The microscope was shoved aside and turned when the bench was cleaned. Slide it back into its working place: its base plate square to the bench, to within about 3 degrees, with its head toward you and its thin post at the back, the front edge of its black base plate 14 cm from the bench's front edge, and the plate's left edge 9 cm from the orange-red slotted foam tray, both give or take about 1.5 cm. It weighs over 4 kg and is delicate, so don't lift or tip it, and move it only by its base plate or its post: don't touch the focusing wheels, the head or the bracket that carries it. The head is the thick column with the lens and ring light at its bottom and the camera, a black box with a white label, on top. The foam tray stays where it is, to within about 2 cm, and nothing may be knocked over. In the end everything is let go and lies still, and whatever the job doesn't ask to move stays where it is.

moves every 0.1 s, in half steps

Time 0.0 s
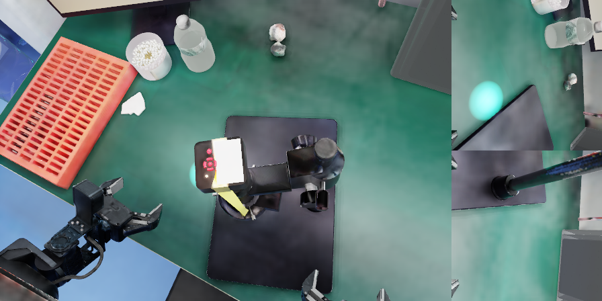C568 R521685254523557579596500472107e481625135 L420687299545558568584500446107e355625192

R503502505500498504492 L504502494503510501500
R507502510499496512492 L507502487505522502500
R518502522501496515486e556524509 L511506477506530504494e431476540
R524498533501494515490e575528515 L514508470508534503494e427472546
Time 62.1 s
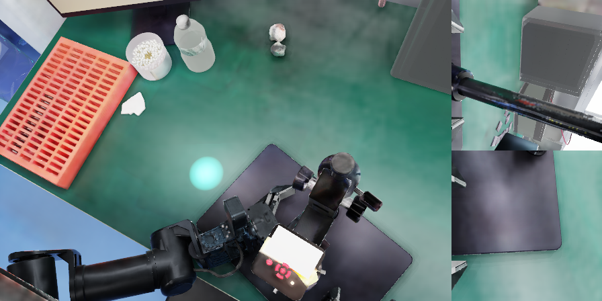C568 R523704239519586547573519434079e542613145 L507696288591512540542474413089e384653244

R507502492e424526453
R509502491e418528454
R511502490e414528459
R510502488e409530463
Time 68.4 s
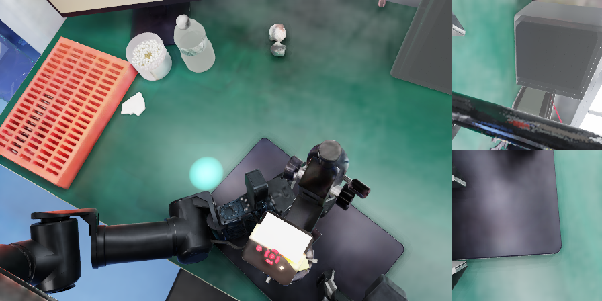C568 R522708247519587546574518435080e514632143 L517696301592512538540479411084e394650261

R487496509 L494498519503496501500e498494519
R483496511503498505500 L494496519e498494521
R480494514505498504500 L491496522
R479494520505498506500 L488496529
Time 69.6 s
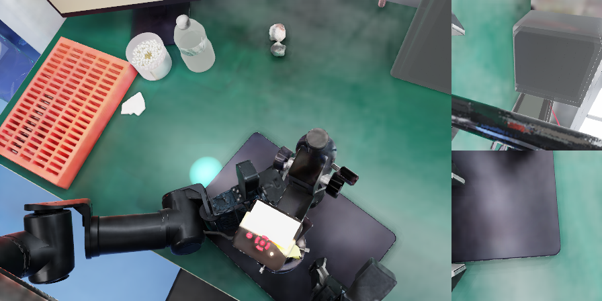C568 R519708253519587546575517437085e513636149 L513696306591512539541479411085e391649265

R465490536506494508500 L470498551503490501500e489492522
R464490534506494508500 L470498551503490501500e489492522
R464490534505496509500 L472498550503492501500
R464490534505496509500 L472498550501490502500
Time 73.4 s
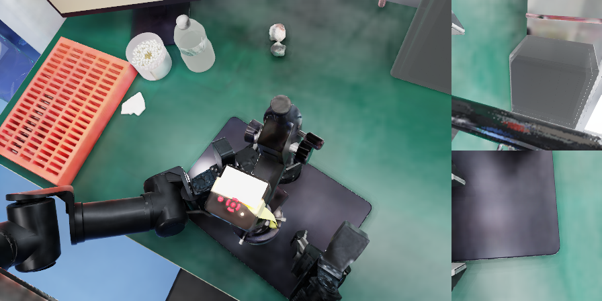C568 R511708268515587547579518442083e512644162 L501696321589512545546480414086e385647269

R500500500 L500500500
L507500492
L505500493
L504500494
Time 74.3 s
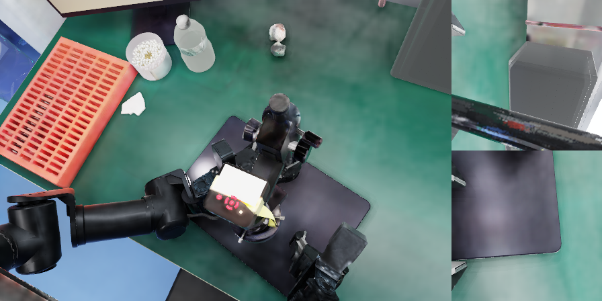C568 R510708267516586547579518441081e511644161 L500696321586512549551480416084e385647268

R478496505503496505500 L490498516
R477494507503496505500 L489496522502496499500
R473494509504496507500 L487496527
R469492514504496507500 L482496531503494501500
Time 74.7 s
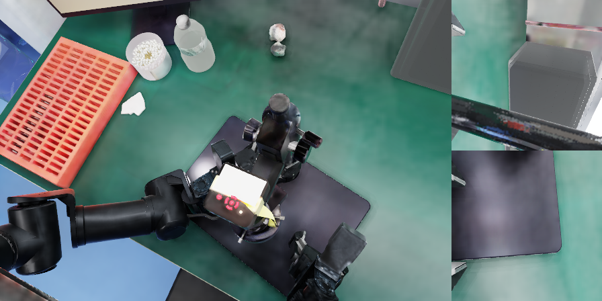C568 R510708267516586547579517441082e511644161 L500696321586512549550480416084e385647268

R466492517504496507500 L476496537501492502500
R464492523505494509500 L473496543501490502500
R462490526505494509500 L470496547503490501500
R461490529505494509500 L466496549502490499500
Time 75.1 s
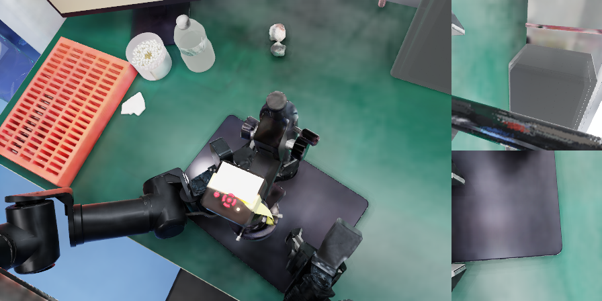C568 R509709269516587547580517442085e510645163 L499696323586513549551480416085e384647269

R458490533505494509500 L462496553502490499500
R457488535506494508500 L460496554503490501500
R457488535506494508500 L460496554503490501500
R458488533505494509500 L462496553503490501500
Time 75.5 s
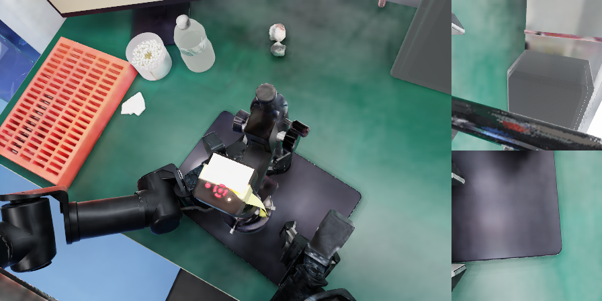C568 R506709273515587547581517443085e510647167 L495696327585512551552480417086e382646270

R458488533505494509500e506508524 L464496552501490502500
R458488533505494509500e508506525 L461496551501490502500
R458488533506492508500 L461496551503490501500
R460488532505494506500 L461496551502490499500
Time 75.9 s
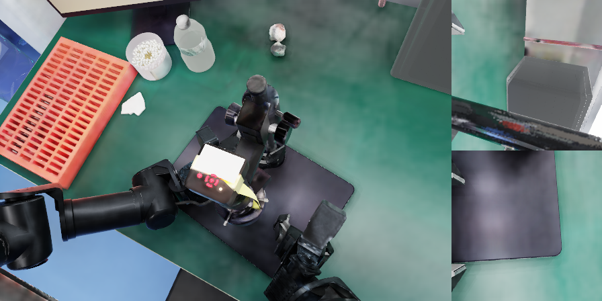C568 R503708277514587548581517445085e511648171 L491696330585512552553480418086e380646270

R460488532504494507500 L463496550502490499500
R459488534505494509500 L459496552503488501500
R459486534506494508500 L459496552503488501500
R458488533506494508500e510504524 L458496550501490502500
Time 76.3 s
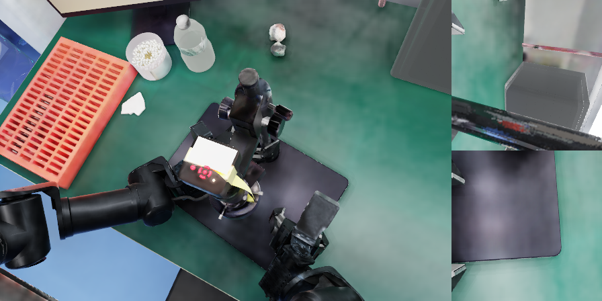C568 R501708281514587548582517446085e510649175 L488696334584512553555480419086e379645271

R457488531505494509500e511504526 L458496550501490502500
R500500500500500500500 L500500500500500500500
R500500500 L500500500
R503500489 L508500494
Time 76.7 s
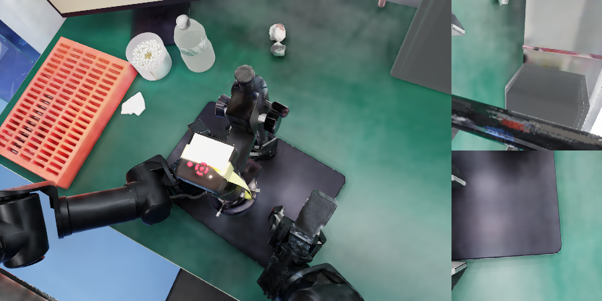C568 R500708281514587548582517446081e512649176 L487696334583512554555480419085e379645271

R505500493 L506500495
R504500495 L504500495
R504500498e490502498
Re490502498
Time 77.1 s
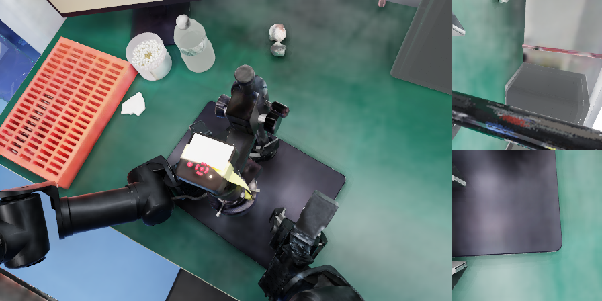C568 R501709281514587548583517446081e512649175 L488696334583512554555480419084e379645271

hold
hold
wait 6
R506500508499502503500 L498500501
R513500516501502506500 L496500502499502498500
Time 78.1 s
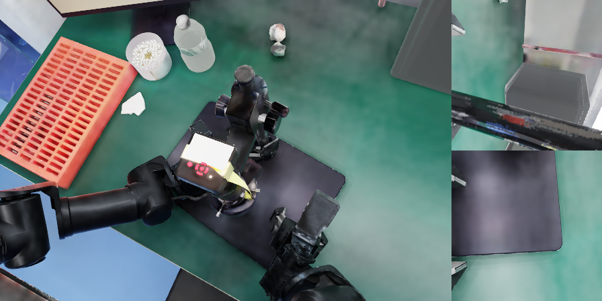C568 R501708281512587548582518446081e511649175 L488696334584512553555480419084e379645271

R506498517 L494500505
R497498511 L488500513
R488496508501500502500 L487498518501498502500
R487496509502498504500e513498507 L487496522501496502500
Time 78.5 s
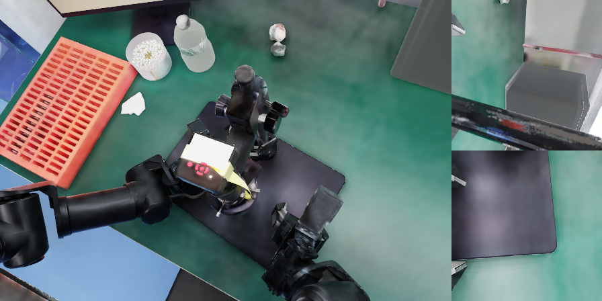C568 R502708283512587548581520445081e511650177 L487696334584512553554479419084e379645271

R485496510e514498506 L486496525503494501500
R483494511503498505500 L483494529503494501500
R480492514503498505500 L479494533503492501500
R475492517505496504500 L474494538503492501500
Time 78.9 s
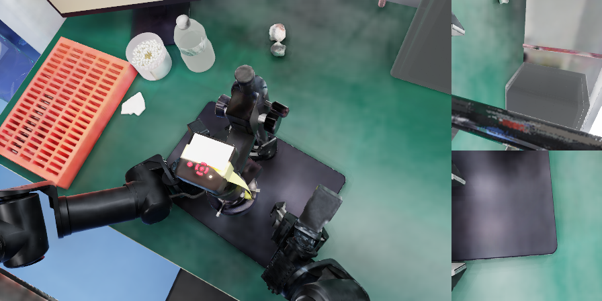C568 R501708283512587548582519445083e513649178 L487696334584512553554480418085e379645271

R472492524505496504500 L468494543503492501500
R469490527504496507500 L465494550501490502500
R465488532504496507500e505504527 L458494555501488502500
R461488533505494506500e506502529 L457494556503488501500
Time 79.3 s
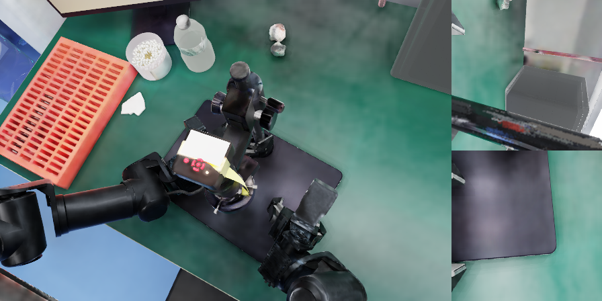C568 R500708287512587548582518446084e513650181 L485696337583513554555480419086e378645272

R460488532505492506500 L456494554503490501500
R462490531504494507500 L458494553503490501500
R458490533504494507500 L456494554503488501500
R500500500500500500500 L500500500500500500500
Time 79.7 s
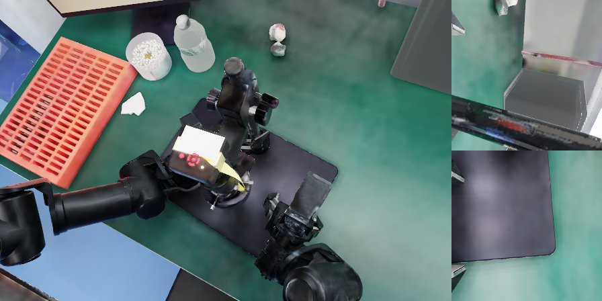C568 R499709289512587547583517447086e514650184 L483696339583512554555479419085e377644272

R500500500500500500500 L500500500
L502500499
hold
hold
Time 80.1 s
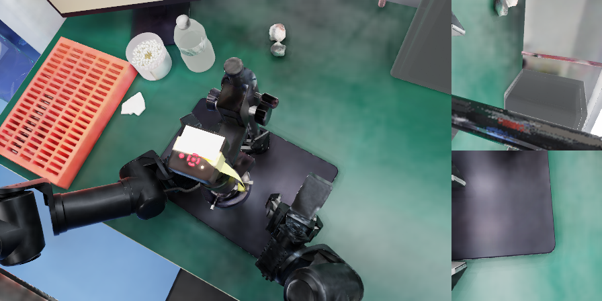C568 R499709289513587547583517447081e514650183 L483696338583512554556480419084e377644272

hold
R491498491502500504500 L504498498503504501500
R486496480503498505500 L503498496506510504500
R482496487503496505500 L496498506505506502500
R483498497 L489498514
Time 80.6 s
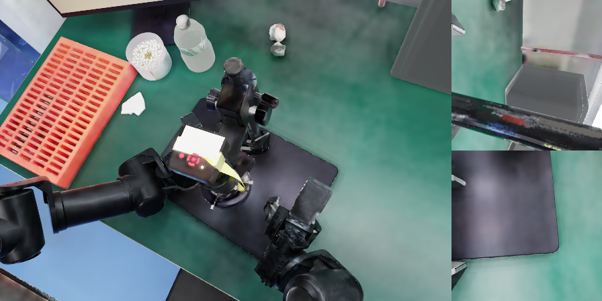C568 R498708287511587549583519448081e514650181 L484695338585512551553482417084e377644273

R481496503 L489496517
R477494507503498505500 L488494520503498501500
R473492509504496507500e506498504 L486494525504496503500
R470490511504496507500e507498505 L483494529504494503500
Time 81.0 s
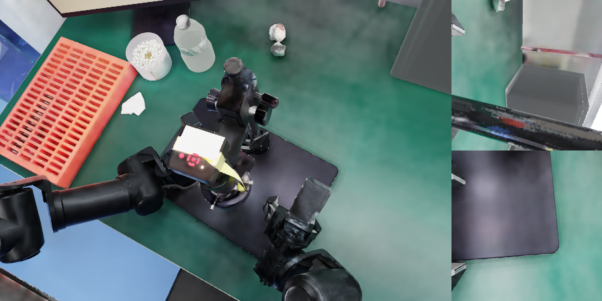C568 R498708287512587549583518447083e514650182 L483695338585512550552483416085e377644273

R466488513504496507500 L479494533503492501500
R463488516505496509500 L475494535503492501500
R461488520505494509500 L471494540503492501500
R458486524505494509500 L468494543503492501500
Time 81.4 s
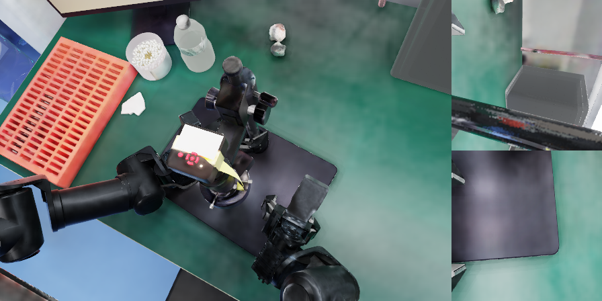C568 R497708288512587548584517448085e515650183 L482695339585512551552483416086e377644273

R456486527506494508500 L465492545503492501500
R456486529506494508500 L463492546503490501500
R500500500500500500500 L500500500500500500500
R500500500 L500500500
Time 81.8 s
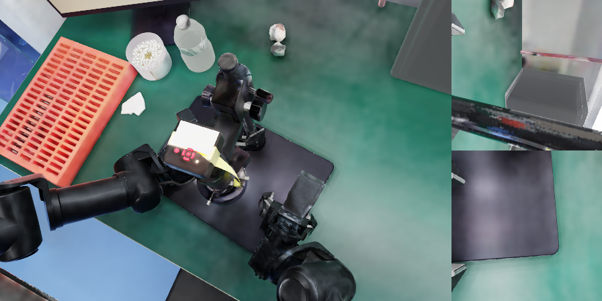C568 R496708289512587548584517449083e514650185 L481695341585512551553483417085e376643274

R503498492
R503500492
R502500495
hold
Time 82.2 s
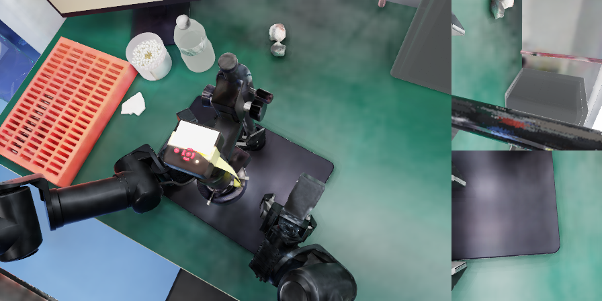C568 R496708289512587548584517449081e514650184 L481695341585512551553483417085e376643274

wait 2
R498500496502498504500 L494500505500496500500
R494498496501498506500 L488500508500492500500
R491498500 L485500514500490500500
R487496505502498504500 L484498522503492501500
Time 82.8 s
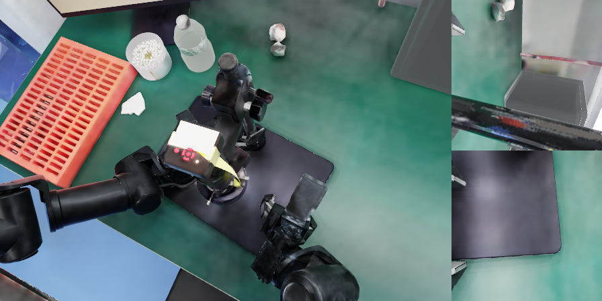C568 R496708288509587549584519449081e515650183 L481695341584512553555483418085e376643273

R481494507 L482496527503494501500
R478492509505498504500 L478496532503492501500
R475492513505496504500 L473496536501492502500
R471490517504496507500e505500513 L469496541501490502500
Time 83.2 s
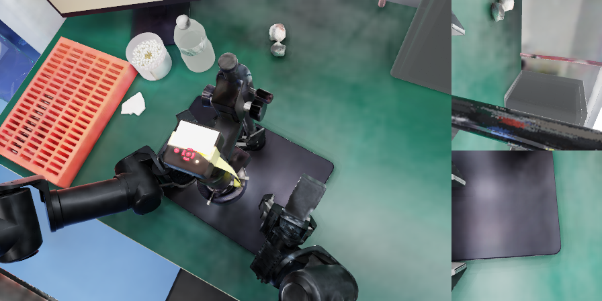C568 R495708289510586549584519449082e515650183 L481695341584512553555483418085e376644273

R466490522504496507500e504500521 L463496546503490501500
R465490524503494505500 L459496548503490501500
R464490525503494505500 L458496549503490501500
R463490528504494507500 L454496551503488501500
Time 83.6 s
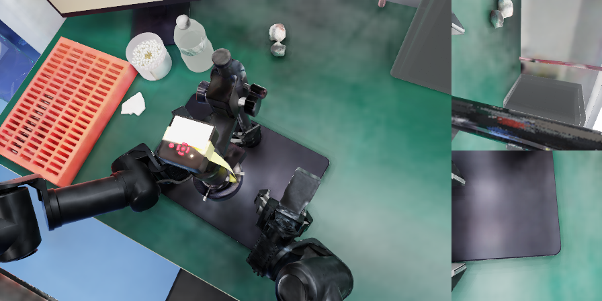C568 R493708292509587549585519451084e515650187 L478695344583512554555483419086e375643274

R459488530504494507500 L451496554501488502500
R457488531504494507500 L451496554501488502500
R457490531503494505500 L450496552504488503500
R500500500500500500500 L500500500500500500500
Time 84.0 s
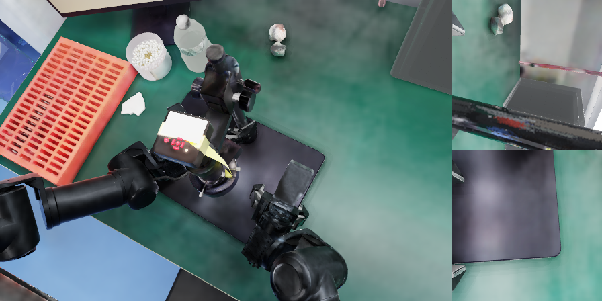C568 R491708295509587549586518452086e514651191 L475695346583512555556483419085e375643274

R500500500500500500490 L500500500
R497502499500500500495 L508500494
R496502502 L508500494
R495500503 L506500495
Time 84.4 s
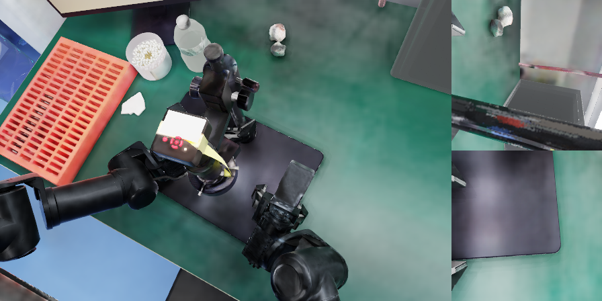C568 R491708295509587549586518451080e514651191 L475695346582512556557483420084e375643274

R495500503 L504500495
R494500501 L504500495
R488498499 L498500496
R484496499502498504500 L491500500
R479494502503498505500 L486500507501498502500
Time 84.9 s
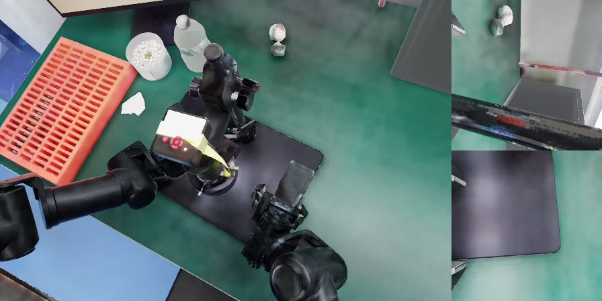C568 R491708295510587549585518451081e514651191 L475695346582512555557483419084e374643274

R473492505504496507500 L485498514
R470490507504496507500e507498505 L487498518500496500500
R465488507504496507500e509498509 L482496523503494501500
R461488511504494507500 L478496527503494501500
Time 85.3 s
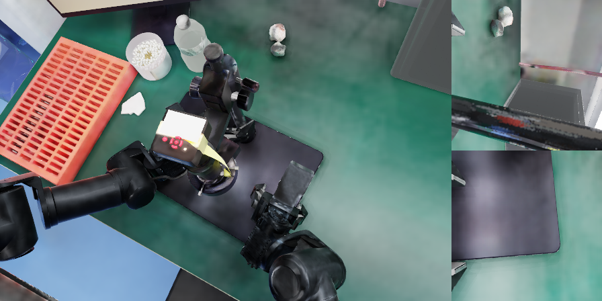C568 R491708295510586549585518451083e515650191 L475695346582512555557484419085e374642274

R458486515503492510500 L475496531503492501500
R455486518503494510500 L471496535501492502500
R455486523505494509506 L465496538501492502500
R453484526505494509500 L460496541503492501500
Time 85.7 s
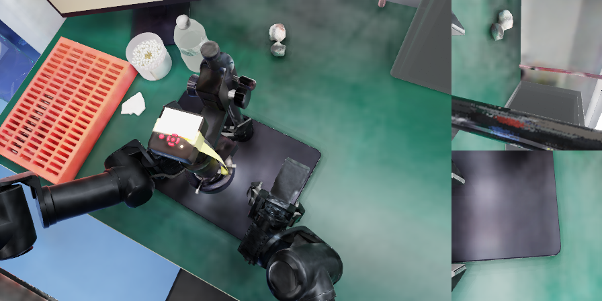C568 R489709296509587549586518452085e515650193 L473695348582512556557484419085e373642274

R451484527505492509500e501498529 L459496543502490499500
R500500500500500500500 L500500500500500500500
R500500500 L500500500
R493500499
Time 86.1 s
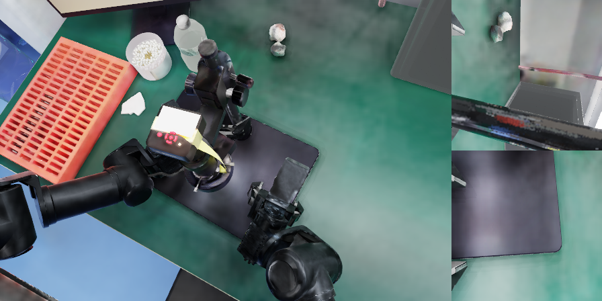C568 R489709296509587549586518452080e515650193 L472695348582512555557484419085e373642275

R499498498500498500514
hold
R504500498500500500496
R505500497500500500488
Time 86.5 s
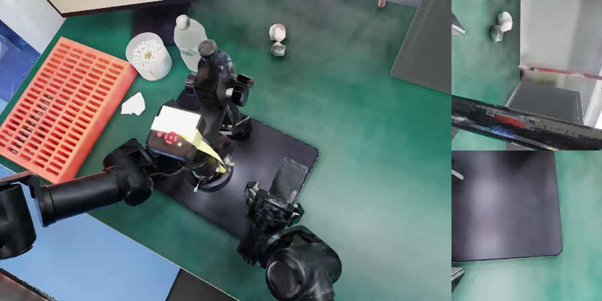C568 R488708296508587549586519453087e515650193 L472695348582512555557484419084e373642275

R505500497499502498490
R504500500
R502500499
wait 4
R502498499504500495500 L497502499499498498500
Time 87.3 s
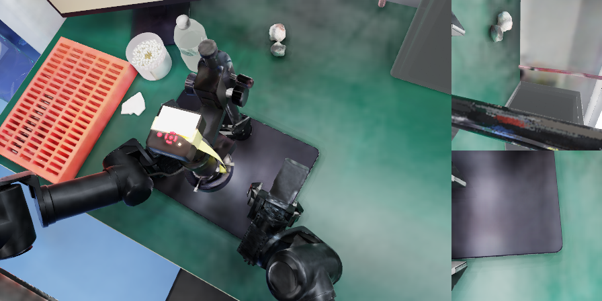C568 R489708296510586550586518452080e515650193 L472695348582512555557484419084e373642275

R503496496508502494500 L496502497499496498500
R491498496 L493502504
R487500500503498501500 L491500509
R486496507 L489500514500496500500
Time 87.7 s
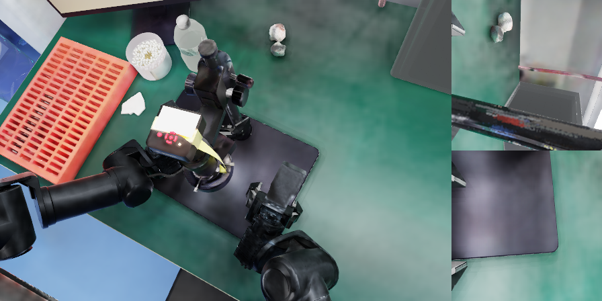C568 R489708296512584552586518452080e515650191 L472695348582512556557483420084e373642274

R483494506502498504500 L486498521501494502500
R480492508e510498511 L481496525501492502500
R478490509503496505500e511498512 L479496529503492501500
R474490511503494505500 L475494531503492501500
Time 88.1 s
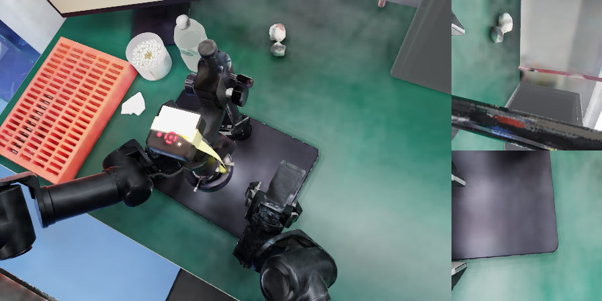C568 R489708296512584552586517452082e516650192 L472695348582512556557483420086e373642274

R472490515503496505500 L474494533503492501500
R471490517503496505500 L471494535503492501500
R469488518504496507500 L468494539502490499500
R467488519504494507500 L466494540500490500500
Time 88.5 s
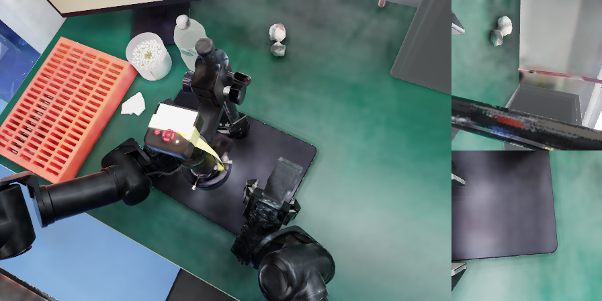C568 R487707298512584552586517452083e516650194 L470695350582512556558483420086e373642275

R467490519503494505500e504498521 L465494538501490502500
R467490519503494505500e505498522 L465494538503490501500
R467490519503494505500 L465494538502490499500
R469492518503496505500 L467494537502490499500
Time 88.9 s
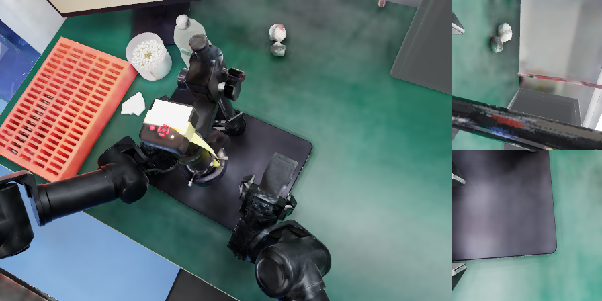C568 R486707300511584553587517454083e516650197 L468695352581512557559483421086e372642275

R467492519503496505500 L467492537503490501500
R465490520504494507507 L464492539503490501500
R464490518504494507500e504496521 L464492539502490499500
R464490518503494505500e505496522 L464492539502490499500
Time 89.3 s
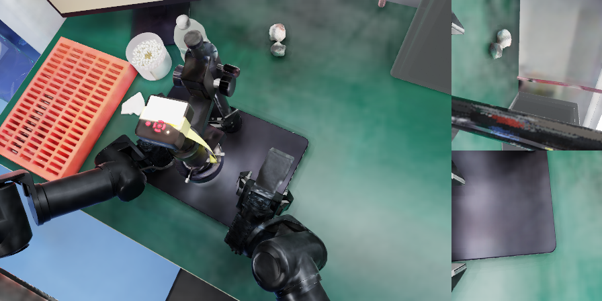C568 R483706303510584554587519455083e516650200 L465695354580512558560483421087e371641275

R466492517503494505500 L467492537500490500500
R478496514 L465492538500490500500
R488500511500498500500 L460492541503490501500
R488500513 L456490545503488501500
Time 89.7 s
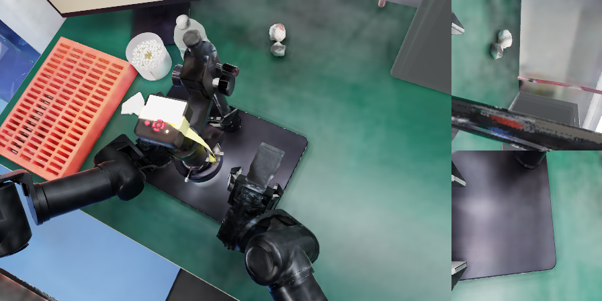C568 R478706306507584555588521457081e515649203 L465695354581512558559482421087e371641275

R490500512e508494520 L451490550503488501500
R488500513500496500500e509494522 L449490551503488501500
R500500500500500500500 L500500500500500500500
R500500500500500500500 L500500500
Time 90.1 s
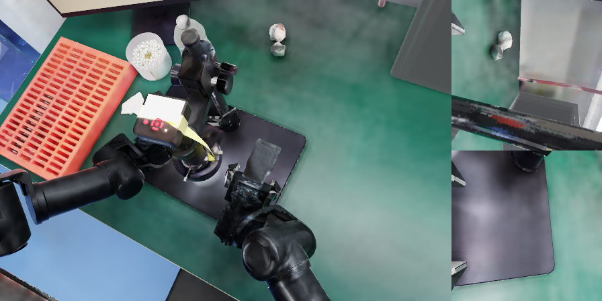C568 R477705307506583555588521457081e516649205 L464695355581512558559483421086e371641275

L504500498
L505500497
L504500498
hold
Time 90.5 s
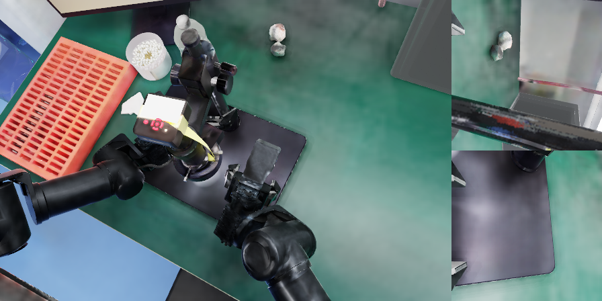C568 R477705307506583555588521458081e516649205 L464695355580513558559483421086e371641275

L504500498
hold
R506496490496502502500 L503502496
R513492482495502503500 L500502496499498498500
R530496471 L500502496
